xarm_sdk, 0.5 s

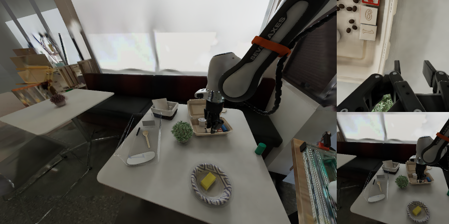R 455 -48 116, -4 4 -100, -76 64 6, 38. Camera 334 401 518, 56 -62 -56, -77 -63 -7
arm.set_servo_cartesian([454.8, -47.6, 115.5, 176.6, 0.2, -130.3])
arm.set_gripper_position(373)

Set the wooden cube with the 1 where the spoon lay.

arm.set_servo_cartesian([496.1, -129.4, 65.7, 169.9, -0.1, -139.7])
